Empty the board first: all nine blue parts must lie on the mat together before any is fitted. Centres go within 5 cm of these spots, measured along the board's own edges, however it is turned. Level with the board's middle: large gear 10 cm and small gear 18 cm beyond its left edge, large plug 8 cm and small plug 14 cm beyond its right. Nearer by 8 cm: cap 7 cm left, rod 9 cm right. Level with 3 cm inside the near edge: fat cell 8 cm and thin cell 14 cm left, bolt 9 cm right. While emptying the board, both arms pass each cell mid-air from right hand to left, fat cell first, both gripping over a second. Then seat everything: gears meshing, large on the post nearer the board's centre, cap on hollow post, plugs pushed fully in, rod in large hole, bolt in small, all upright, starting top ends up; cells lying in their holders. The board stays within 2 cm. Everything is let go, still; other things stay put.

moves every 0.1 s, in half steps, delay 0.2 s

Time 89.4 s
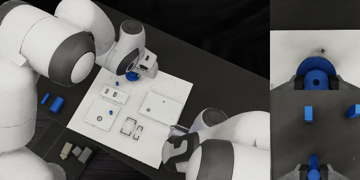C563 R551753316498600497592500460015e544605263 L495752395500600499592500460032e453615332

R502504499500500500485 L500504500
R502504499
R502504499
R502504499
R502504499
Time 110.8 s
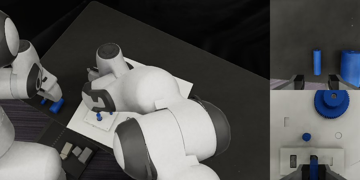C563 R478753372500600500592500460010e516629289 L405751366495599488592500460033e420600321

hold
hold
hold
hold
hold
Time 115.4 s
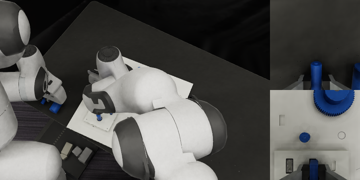C563 R478757372501600500591499459021e515631290 L407761368495599487592499461013e420608334

R499484503 L500488500
R500478500 L500476500
R501464497 L501444497
R500452496 L501418495
R532452479498500501507 L535402480
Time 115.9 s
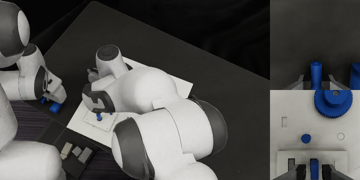C563 R478754373501600501592499460022e516628289 L407757368495599487592499460013e420605327

R563458466498500501507 L566404471
R602480448499500503506 L607442454
R614492441 L621476450
R617500435 L630502445
R616498437 L631502452
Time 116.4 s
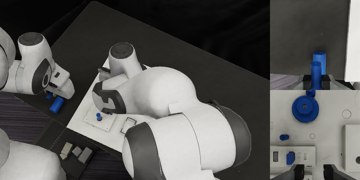C563 R496746364501600500592499460027e523618281 L425740361495599487592499460013e423594304

R615496440 L629496451
R617498439 L626496450
R617498439 L628496449
R617496439 L626496450
R617496439 L627498452
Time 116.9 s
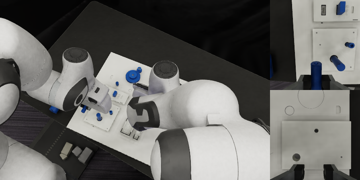C563 R527746349501600500592499460027e535610273 L459740348495599487592499460013e431594301

R617498439 L628500454
R617498439 L626504455
R616498442 L624508454
R605498446 L594544466
R596500451 L568574477
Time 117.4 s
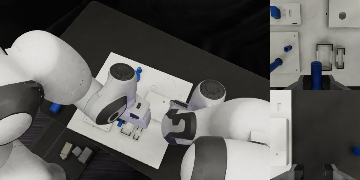C563 R558746334500600500592500460027e545606265 L492741336496599487592499460013e443597303

R563506466 L525580495
R541510479 L508556502
R512508493 L500514507
R503504498 L498498504
L498496501
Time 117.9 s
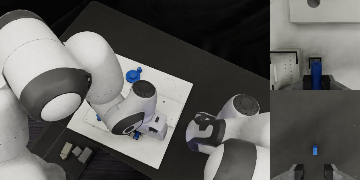C563 R573747326500600500592500460027e551605261 L501755332495599486592499461013e456605314

L497496502
L497496502
L497496502
L497496502
hold
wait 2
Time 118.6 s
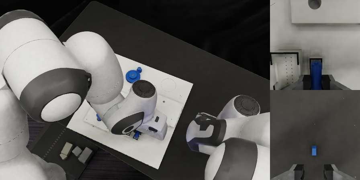C563 R573747326500600500592500460027e551606262 L501755333495599487592499461013e456605314

hold
R504512511 L499504498
R508524521 L498508497
R510540525 L501510497
R508546518 L502510499
R505536509 L504506502
R502524503 L502504503
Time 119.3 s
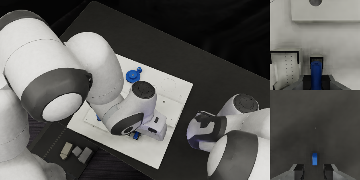C563 R574753329499600500592501460027e553609266 L501756332495599487592499461013e457606314

R503514501 L501504502
R503512501 L500504500
R501510502 L502504499
R501508502 L501504497
R501506502499500498474 L502504499
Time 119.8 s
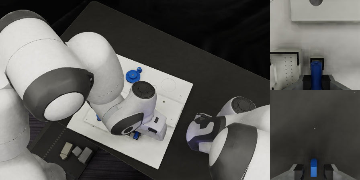C563 R575757329500600500592501460027e555612270 L501756332495599487592499461013e457606315

R502504503499500498474 L502502499
R502504503500500500486 L502502499
R501504502500500500493 L500504500
R502504499500500500493 L500506500
R500504500500500500493 L500506500
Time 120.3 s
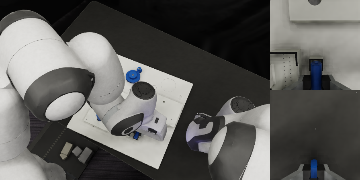C563 R575757330500600500592500460008e555613271 L501757332495599487592499461013e458606315

L500504500
L500504500
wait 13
L500502500
hold
L500502500500502500514
L500502500500502500506
L500500500500502500506
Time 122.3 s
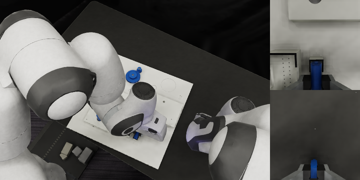C563 R575757330500600500592500460008e555613270 L501757332495599487592499460013e458607315

hold
R500492500 L497490502
R500480500 L497482502
R494450501 L497462502
R486424504 L500448500
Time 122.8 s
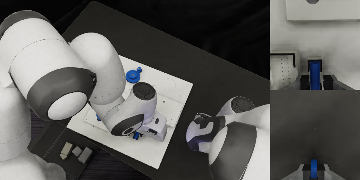C563 R575757330500600500592500460008e554611269 L501757332495599487592500460019e456605314

R447422519 L483432503500500500533
R413436534 L463424508500500500533
R382470548 L413442525497500499521
R381490550 L384468535
R384500551 L368496540496502500500
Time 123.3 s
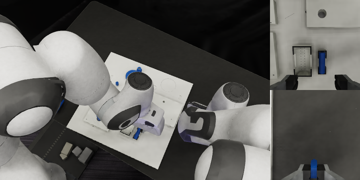C563 R559741337500600500592500460008e545605263 L493741335495599487592500460053e445598305

R385502553 L375498540
R383496554 L380496540498502501500
R383496554 L373494541
R386498555 L372496542498502501500
R386500555 L373496541498502501500
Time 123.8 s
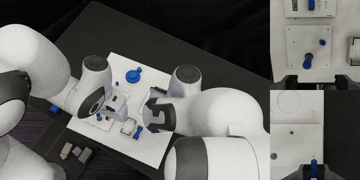C563 R528742350500600500592501460008e535608270 L460741345494598484592499461052e432594301

R383498554 L375498540
R383498554 L373498541498502504500
R383496554 L386508538
R384498556 L399518538
R383500557 L441532522
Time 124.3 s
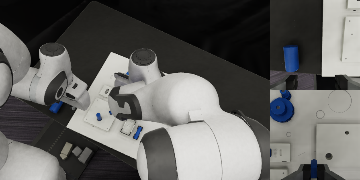C563 R498742363500600500592501460008e525615279 L427741355492598482592500460052e424594304

R382502555 L472536512
R403524547 L500522504
R424544540 L501506506
R465552523 L502496503
R488542511 L503496501
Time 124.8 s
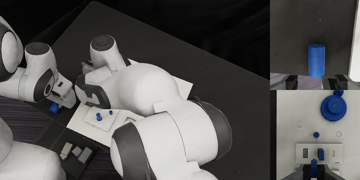C563 R471747375500600500592500460008e515626287 L419748358492598482592500460052e423597314

R502512503 L503496501
L503496501
R497492502
R497494499
R499494498
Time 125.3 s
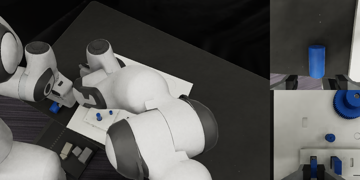C563 R470753376500600500592500460008e512633291 L419747359492598482592500460052e423597313

R499496498
hold
hold
hold
R498506501 L504514507
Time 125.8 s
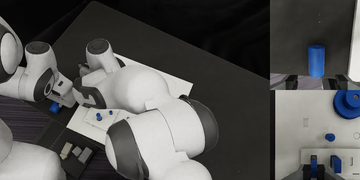C563 R469753376500600500592500460008e512633291 L419747358492598482591500460052e423597314

R498514501 L507528517
R498520501 L507544517
R499520503 L504548511
R499512503 L501536502
R500510500 L499524498
R499504503 L497516499
